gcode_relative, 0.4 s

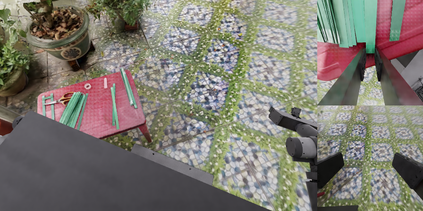R 613 -402 183, 72 -3 -69, -3 -100 0, 86. L 127 575 14, -2 0 -100, 28 -96 -1, 14. Base. Head 23 63. Camera 147 30 842, 40 17 -90, 36 -93 -1

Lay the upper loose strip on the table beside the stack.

T2 G91 G1 X2.0 Y-0.5 Z0.0 A0.0 B-0.3 C-0.3 S8.7
